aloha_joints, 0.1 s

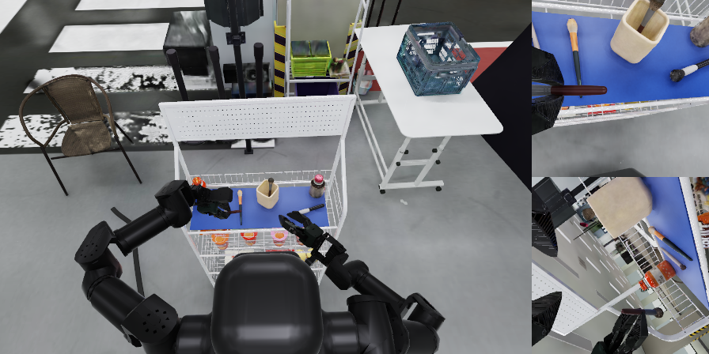R joints -2 -46 41 -104 109 10 -12, 475 -74 184, 71 71 0, -58 59 56, 53. L joints -70 55 -83 -105 19 35 -52, 507 157 159, 18 -40 -90, -98 5 -21, 9. Camera -97 -11 1277, 57 1 -82, -2 -100 -2
[-1.224, 0.968, -1.441, -1.839, 0.338, 0.615, -0.904, 0.10, -0.042, -0.807, 0.722, -1.822, 1.903, 0.174, -0.217, 0.60]

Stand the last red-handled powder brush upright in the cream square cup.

[-0.997, 0.953, -1.205, -1.960, 0.639, 0.812, -0.512, 0.00, -0.084, -0.766, 0.735, -1.796, 1.912, 0.145, -0.203, 0.60]
